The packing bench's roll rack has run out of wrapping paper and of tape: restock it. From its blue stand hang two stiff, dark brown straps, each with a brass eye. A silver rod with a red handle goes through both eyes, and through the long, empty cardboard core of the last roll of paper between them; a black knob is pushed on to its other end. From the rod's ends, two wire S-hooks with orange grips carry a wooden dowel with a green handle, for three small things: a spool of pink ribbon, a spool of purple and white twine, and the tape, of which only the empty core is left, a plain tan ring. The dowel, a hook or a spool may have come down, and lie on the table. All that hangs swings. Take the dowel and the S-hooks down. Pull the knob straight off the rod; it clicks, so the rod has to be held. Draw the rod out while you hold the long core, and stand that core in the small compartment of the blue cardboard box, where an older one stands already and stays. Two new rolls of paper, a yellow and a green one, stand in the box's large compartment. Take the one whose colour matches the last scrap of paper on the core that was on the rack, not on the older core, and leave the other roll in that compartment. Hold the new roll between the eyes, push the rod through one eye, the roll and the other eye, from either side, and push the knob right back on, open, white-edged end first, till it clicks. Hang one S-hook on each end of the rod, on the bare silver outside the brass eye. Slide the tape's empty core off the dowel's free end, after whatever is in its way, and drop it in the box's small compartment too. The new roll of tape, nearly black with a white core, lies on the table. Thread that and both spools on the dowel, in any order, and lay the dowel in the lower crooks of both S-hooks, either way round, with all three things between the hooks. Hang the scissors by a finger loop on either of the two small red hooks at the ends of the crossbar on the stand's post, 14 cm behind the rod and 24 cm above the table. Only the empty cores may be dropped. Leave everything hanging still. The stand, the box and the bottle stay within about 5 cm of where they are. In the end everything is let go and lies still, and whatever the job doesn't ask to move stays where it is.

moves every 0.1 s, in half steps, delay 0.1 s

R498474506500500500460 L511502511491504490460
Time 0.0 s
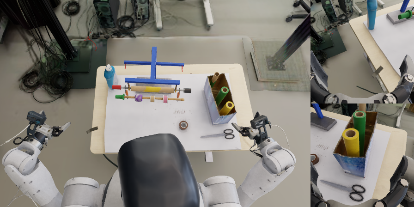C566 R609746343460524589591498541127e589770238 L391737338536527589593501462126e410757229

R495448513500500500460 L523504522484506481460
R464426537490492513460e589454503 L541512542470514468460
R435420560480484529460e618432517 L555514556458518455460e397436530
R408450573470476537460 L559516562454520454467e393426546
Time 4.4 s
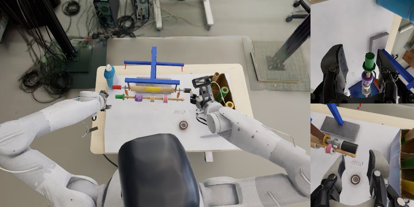C566 R550730366467555577593504537039e618662263 L441759370505583555502445583050e391664289

R515544495514460501500 L552478495542496504500e503516519
R514534497510472502500e526538495 L555490492522500500500
R513526499506484500500e518530499 L552500493506502500500
R506510500504492501500 L528500500
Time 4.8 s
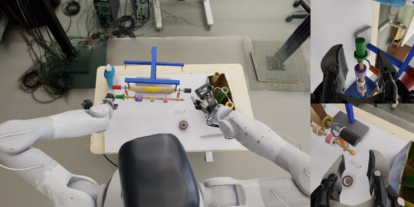C566 R551736365451549572582500557039e623668261 L449756369502571570502430571050e392665291

R504506501 L512502498
hold
hold
hold
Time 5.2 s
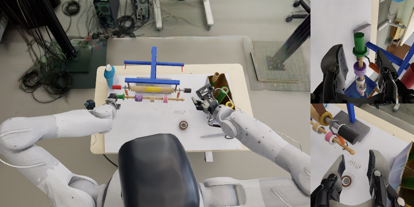C566 R552737365449548571581500558039e623670261 L451756369502571571502429571050e394665294

hold
L501512507
L502526516
L500538528
L499542534
L499532530
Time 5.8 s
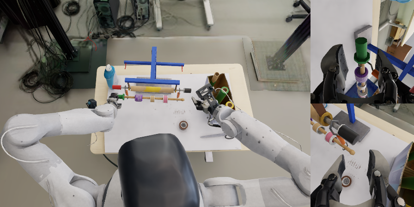C566 R552737365449548571581500558039e624670261 L452762373502571571502429571050e396668297

L500522522
L501510513500500500460
L500502504500500500460
L501498503500500500462
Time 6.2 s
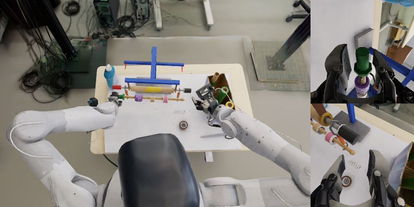C566 R552737365449548571581500558039e624670261 L452766376502571571502429571030e398670300

L500500500500500500479
L500500500500500500479
L500500500500500500479
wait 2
L500488500
L501476498
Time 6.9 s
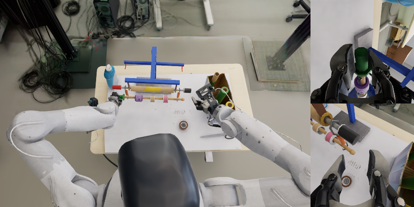C566 R552737365449548571581500558039e624670261 L452765376502571570502430571022e398670300

L500470500
L500470500
L499482497
L498490495
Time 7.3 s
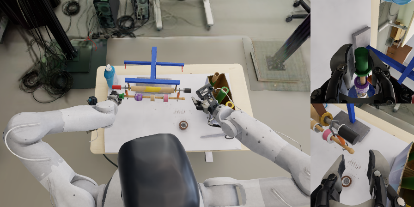C566 R552737365449548571581500558039e624670261 L452760376502571570503430571022e397668298

L497496475
L496498457
L494516446490498498490e473510481
L490532440479498498490e474516483
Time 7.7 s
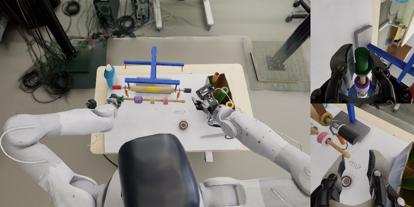C566 R552737365449548571581500558039e624670261 L451761370502572570502430572022e395667296

L485564447460494499490
L481592456444492499490
L480598468442492500490
L478598470440492500490
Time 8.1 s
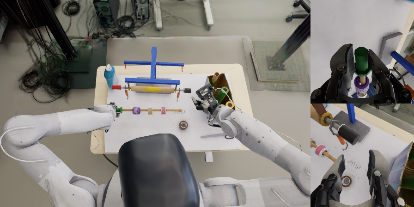C566 R552737365449548571581500558039e624670261 L448776358500591542499458591022e394671297

L480592475451492500490e519560538
L481586482461492501490e516570535
L492574488477496499490
L497556501
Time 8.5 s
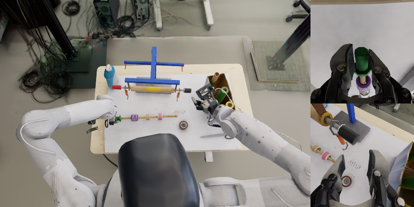C566 R552737365449548571581500558039e624670261 L444794353499600510494490599022e399681305

L500536500
L501522498
L500510500e494518498
L500506500e493514497
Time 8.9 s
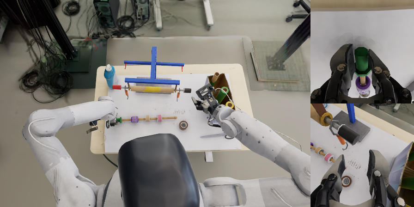C566 R552737365449548571581500558039e624670261 L444801353499600508495492600022e400686307

L500502500500498500529
L497500501500498500529
L498500499500500500524
L498500499500500500506
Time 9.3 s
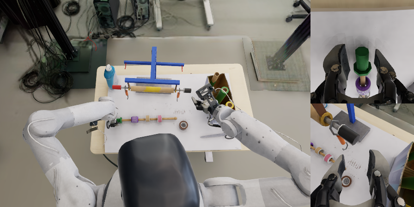C566 R552737365449548571581500558039e624670261 L444801353499600508494492599046e400687307

hold
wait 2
R498504499502500501500 L500482500
R498508499504502501500 L500464500
R499512497 L503434508511510504500
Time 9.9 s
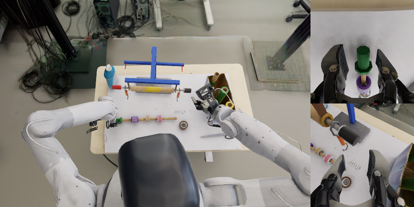C566 R552737365449547572581500558039e624671261 L444799352499600508494492600049e399686306

R499514497501502503500 L506414511520522508500
R498514499503504503500 L512408513530534512489e468466466
R499518497503504503500 L513412516537542515489e467474463
R495522496503504503500 L518428509537544515493
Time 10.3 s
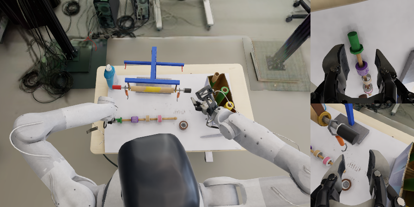C566 R551739365449543575583500556039e625673263 L445781356494596529518473594040e394678300

R495526496505506504500 L515442510538544517500
R491526494507504505500 L512458507536542517500
R490526494507502505500 L510466506535540516500
R490524494505502504500 L507472503533538515500
